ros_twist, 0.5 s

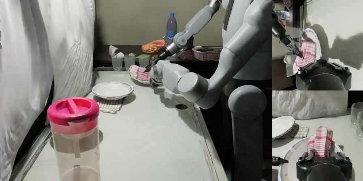R 446 -430 54, 75 25 -62, 19 -97 -16, 36. L 403 -309 28, 23 -84 -50, -13 48 -87, 3. Camera 359 1105 553, 8 -92 -38, -100 -9 0

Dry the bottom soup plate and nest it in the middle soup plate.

right_twist: {linear: {x: -0.006, y: 0.002, z: -0.005}, angular: {x: 0.00, y: 0.00, z: 0.00}}
right_gripper: {position: 0.031}
left_twist: {linear: {x: 0.003, y: 0.002, z: 0.000}, angular: {x: 0.00, y: 0.00, z: 0.01}}
left_gripper: {position: 0.000}
